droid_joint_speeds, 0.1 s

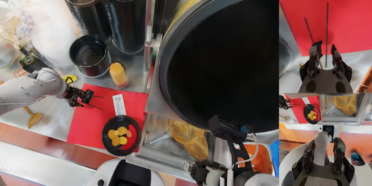R joints -69 65 118 -120 91 35 70, 243 -139 444, 9 21 -97, -1 -98 -21, 62. L joints -18 -33 54 -77 61 -46 15, 389 374 32, -2 -35 -94, -100 5 0, 29. Camera 256 17 872, 30 9 -95, 27 -96 0

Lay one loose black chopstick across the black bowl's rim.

[0.00, 0.00, 0.00, 0.00, 0.00, 0.00, 0.00, 0.49, -0.07, -0.20, 0.32, 0.09, -0.12, 0.16, 0.15, 0.75]
